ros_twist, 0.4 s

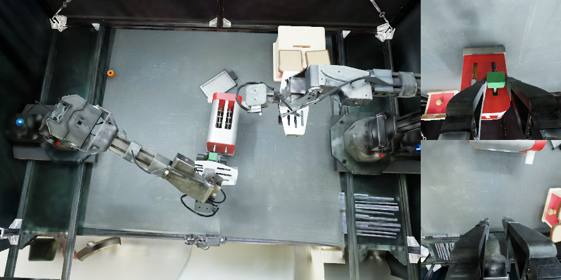R -2 -170 259, 0 9 -100, 100 -1 0, 17. L -78 7 100, 51 -5 -86, 11 99 0, 23. Camera -277 1 1035, 26 2 -97, 4 -100 -1

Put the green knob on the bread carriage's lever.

right_twist: {linear: {x: 0.000, y: 0.000, z: 0.000}, angular: {x: 0.00, y: 0.00, z: 0.00}}
right_gripper: {position: 0.016}
left_twist: {linear: {x: 0.014, y: -0.002, z: 0.000}, angular: {x: 0.00, y: 0.00, z: 0.00}}
left_gripper: {position: 0.000}
